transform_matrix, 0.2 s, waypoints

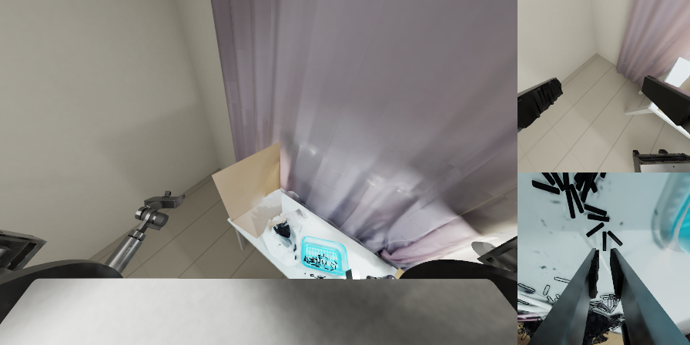R 186 -504 35, 0 0 -100, 98 -19 0, 13. L 635 530 363, 74 0 -67, 0 -100 0, 96. Base. Camera 61 0 1237, 66 1 -75, 0 -100 -1
right matrix: 0.195 0.981 0.003 0.186 0.981 -0.195 0.000 -0.504 0.001 0.003 -1.000 0.035; gripper: 0.013
left matrix: 0.675 -0.004 0.738 0.635 -0.003 -1.000 -0.002 0.530 0.738 0.000 -0.675 0.363; gripper: 0.096
base: 0.000 0.000 0.000

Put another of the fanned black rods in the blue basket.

right matrix: 0.196 0.981 0.002 0.184 0.981 -0.196 -0.001 -0.504 0.000 0.002 -1.000 0.019; gripper: 0.011
left matrix: 0.675 -0.004 0.738 0.634 -0.003 -1.000 -0.003 0.530 0.738 0.000 -0.675 0.362
